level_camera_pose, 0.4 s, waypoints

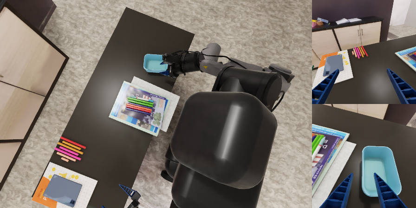R 32 890 354, -73 67 11, 8 -7 99, 44. L -178 782 -253, -76 26 60, 63 5 78, 101. Camera 984, 0 98 18, 100 0 0
R508722338427567511508493599044 L455695187424526560563505578101

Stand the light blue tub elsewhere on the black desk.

R499730339426567511508493599026
